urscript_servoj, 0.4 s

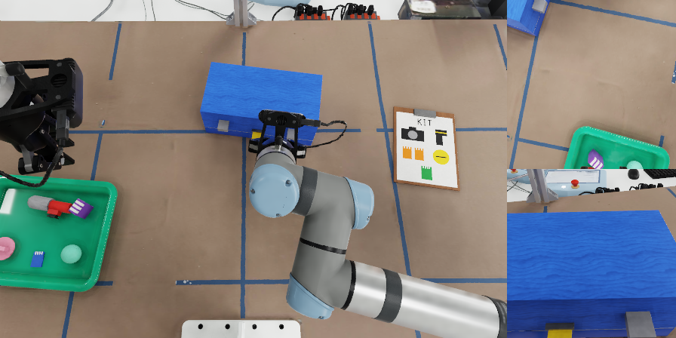R joints 23 -51 95 -87 65 82, 524 -83 113, 65 -10 -75, -14 -99 1, 0. L joints -49 -121 -133 -51 -122 27, 398 281 333, 0 0 -100, -98 -17 0, 30. Camera 186 -24 821, 35 0 -94, 0 -100 0
servoj([0.3979, -0.8917, 1.6573, -1.5139, 1.1284, 1.4345]) # right
rq_move(254) # right
servoj([-0.8554, -2.1087, -2.3169, -0.8880, -2.1220, 0.4723]) # left
rq_move(167) # left

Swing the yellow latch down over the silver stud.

servoj([0.5617, -0.6811, 1.5216, -1.6469, 1.6845, 1.3315]) # right
rq_move(255) # right
rq_move(168) # left
